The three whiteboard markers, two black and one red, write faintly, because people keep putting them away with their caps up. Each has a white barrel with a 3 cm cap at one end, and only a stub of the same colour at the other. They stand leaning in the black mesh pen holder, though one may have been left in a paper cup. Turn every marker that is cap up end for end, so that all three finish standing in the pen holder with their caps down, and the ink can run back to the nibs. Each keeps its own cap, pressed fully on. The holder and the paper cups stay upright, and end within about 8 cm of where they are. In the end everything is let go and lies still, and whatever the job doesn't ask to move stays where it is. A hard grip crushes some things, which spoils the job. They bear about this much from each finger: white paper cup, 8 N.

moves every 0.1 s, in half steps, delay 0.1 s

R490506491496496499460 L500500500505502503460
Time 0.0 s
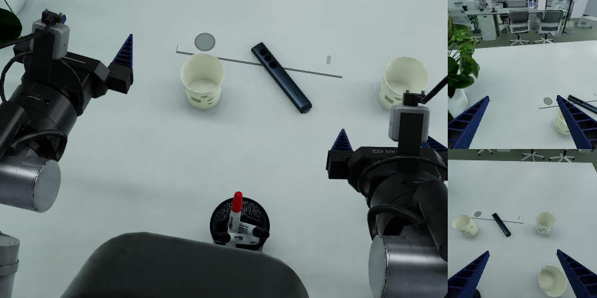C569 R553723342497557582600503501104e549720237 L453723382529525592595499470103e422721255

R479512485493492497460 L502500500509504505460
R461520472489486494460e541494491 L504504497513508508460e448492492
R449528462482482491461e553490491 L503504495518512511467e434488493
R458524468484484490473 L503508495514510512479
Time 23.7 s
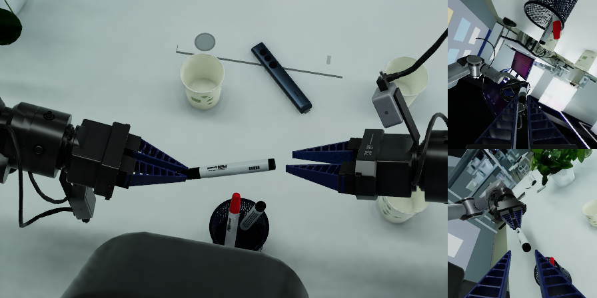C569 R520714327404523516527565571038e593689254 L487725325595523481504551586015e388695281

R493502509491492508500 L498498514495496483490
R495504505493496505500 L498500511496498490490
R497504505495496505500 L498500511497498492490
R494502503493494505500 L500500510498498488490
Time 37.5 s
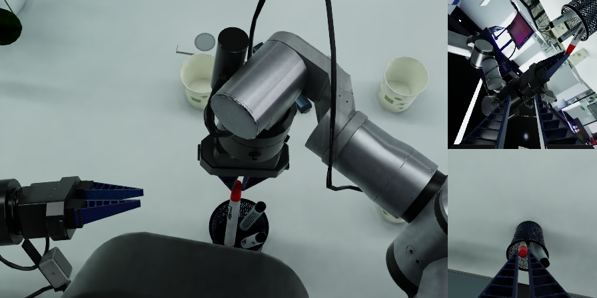C569 R504749330489599496599511501015e557676293 L473722316600498506498578562038e390709247

R507442531e495452517
R506430539e491444520
R509454531
R508456525
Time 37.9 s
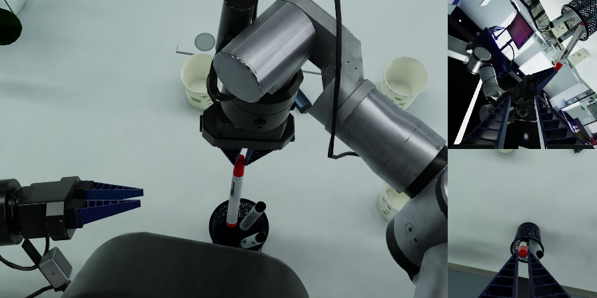C569 R505738336489599496599511501015e556668296 L473722316600498506498578562038e390709247

R507444529500500502490
R504432536
R510442525502506512490
R515452516503510520490e547472492
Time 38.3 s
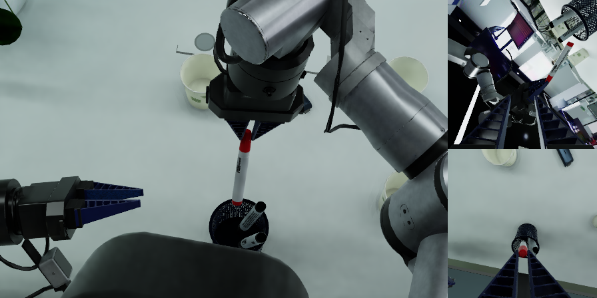C569 R507727341487599497599513501015e555662297 L473722316600498506498578562038e390709247

R526474500503512528490e583494474
R528492487503512532490
R529500477502514536490
R527496477504516538490
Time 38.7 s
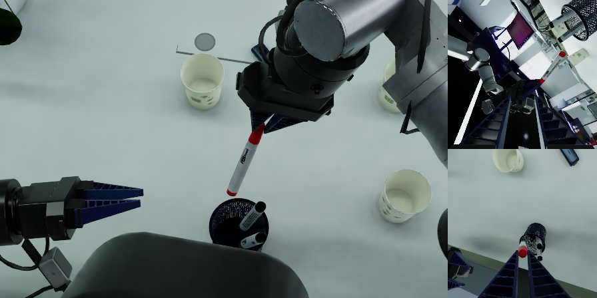C569 R511722341466594501594534492015e570662291 L473722316600498506498578562038e390709247

R527496479504516538490 L502500500500498500500
R527498479504514536490 L504500501498498498500
R527498479504514536490 L519498503489494498500
R529496479502514538490 L530498507483488497500
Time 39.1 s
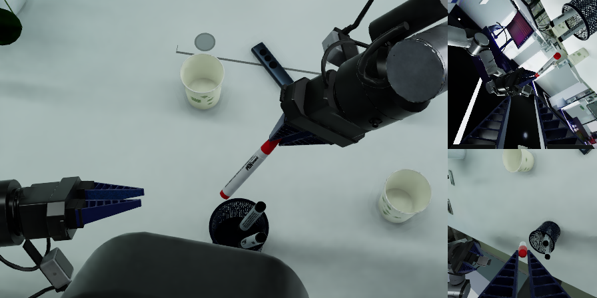C569 R517722337442581508580558484015e586670278 L474722316600498508497580560038e391709246

R527496481502514538490 L543496503479484493500
R526498484504516536490 L552496506474482492500e530516461
R522498484504516536490 L554494505472480490500
R522498486502516536490 L550492506472480490500
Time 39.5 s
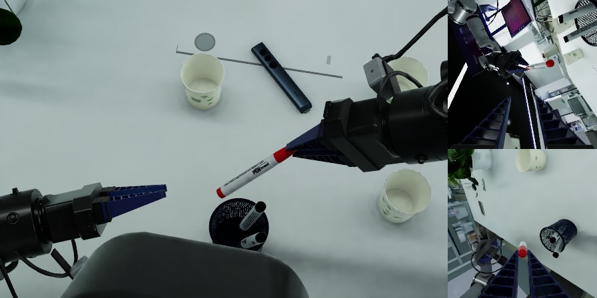C569 R522721333424562517559578479015e594678264 L482721319598496521494589545038e395712240

R521498491502516536490 L543496503472480490500
R519498493502516536490 L537494504472480492500
R511498494502510522490e493538467 L522496498483488495500
R512498496501510520490e489536469 L520494497485490494500
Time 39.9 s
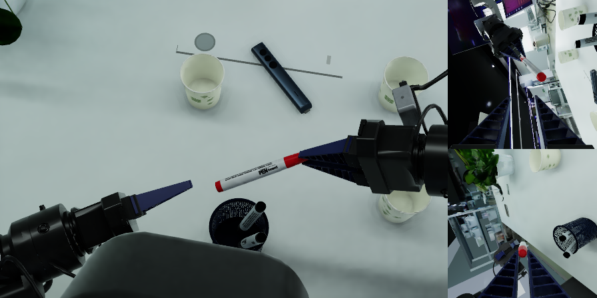C569 R525721331413542526536590475015e595686253 L490721320593496536494596526038e399713233

R509492494502510526490 L519500503481486495500
R511502492500510522490 L520496499483488495500
R510498496501508518490 L516498499487490494500
R508496497503506518490 L514498500487492496500
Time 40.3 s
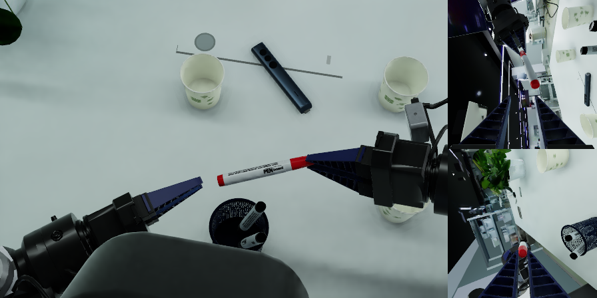C569 R527720330410528532521594475015e593692247 L493720321590497544496599514038e399712230

R507498495501506518490 L514498500487492496500e488494502
R507498495501508516490 L514498500489492496500
R506498499502504510490 L512498498493496497500
R504498499501504508490 L510496498494496499500
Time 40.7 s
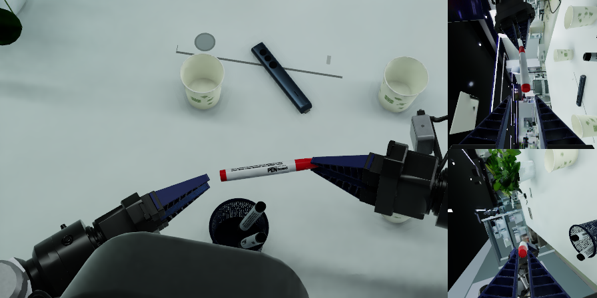C569 R528720329409518536509596475015e591696244 L495720321587499550499600505038e398711230

R504494499502504512490 L508498501492494499500
R504498497501504508490 L510496496
L506498497
hold
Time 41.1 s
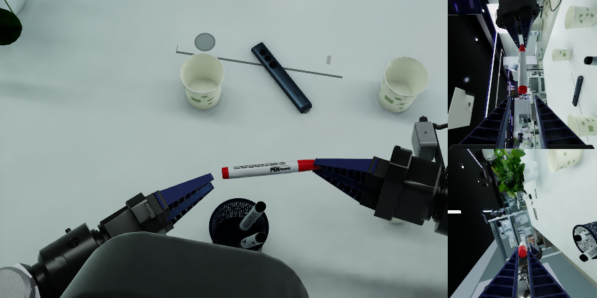C569 R529720329409513539503597475015e590698242 L496720321585501553499600501038e397711231

R500496502
hold
L509498505
L518500509
L527502516500502498500
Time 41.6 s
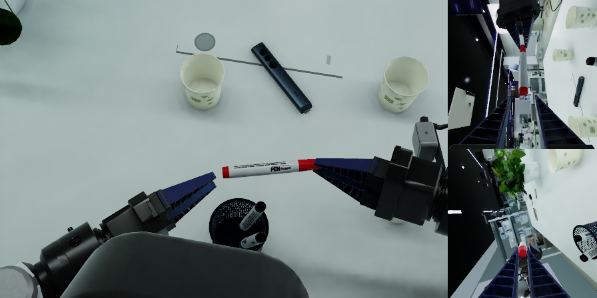C569 R529720329409513539503597475015e590698242 L498720322585500552499600501038e397711232

L534504521
L525502518
L515502508
L507502503500500500470
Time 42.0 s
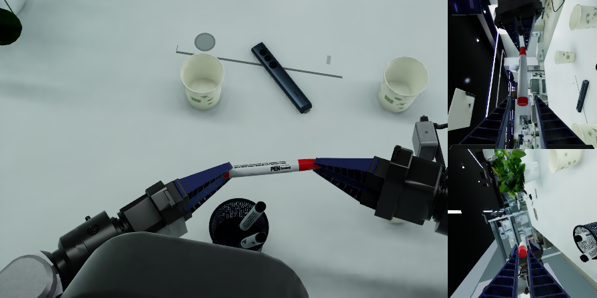C569 R529720329409513539503597475015e590698242 L503720325586499552500600501038e398713238

L502502502500500500470
L502502500500498500482
L502502500500500500493
L500502500500500500493
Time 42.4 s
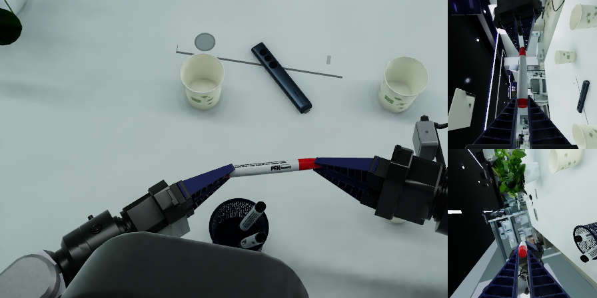C569 R529720329409513539503597476015e590698242 L503720326585499552500600501016e399714239

L500502500500500500493
R500500498500498500518
R500500498500498500518
R500502498500500500514
